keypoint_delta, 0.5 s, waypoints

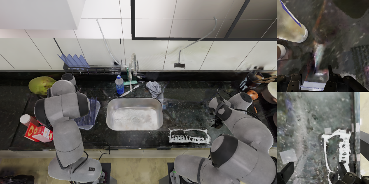R 527 1097 433, -12 99 2, -14 0 -99, 88. L -522 1210 639, -23 97 2, 16 2 99, 45. Camera 1257, 1 86 52, 100 -1 0

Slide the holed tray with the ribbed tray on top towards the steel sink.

R500500500498500499501500499 L550522497539504507511506505
